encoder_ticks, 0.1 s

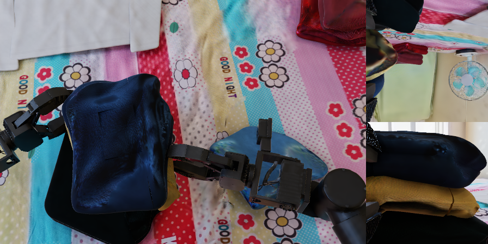R joints -6 -28 17 -94 -112 53 1, 400 9 146, 34 93 -10, -3 -10 -99, 53. L joints -38 32 -10 -41 82 70 -39, 563 215 134, 55 -83 -7, 4 -6 100, 70. Camera 155 2 819, 44 -4 -90, -8 -100 0
1979,1729,2237,976,771,2652,2054,53,1612,2416,1937,1582,2986,2841,1608,70

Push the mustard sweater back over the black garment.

1977,1730,2238,978,769,2653,2054,52,1647,2458,1946,1555,2993,2859,1587,70
